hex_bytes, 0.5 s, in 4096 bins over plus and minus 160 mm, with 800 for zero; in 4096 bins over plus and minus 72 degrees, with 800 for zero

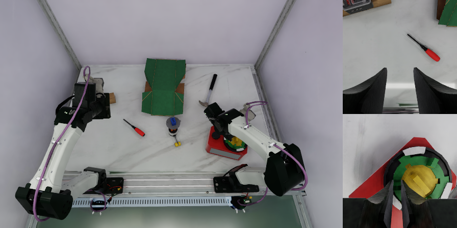R 288 843 404, 60 71 37, 54 -2 -84, 13. L -288 722 448, -1 71 70, 100 0 1, 43. Camera 960, 0 86 51, 100 0 0

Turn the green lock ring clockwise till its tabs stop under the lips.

8537EE840710811913FFF8008008008008008007BF
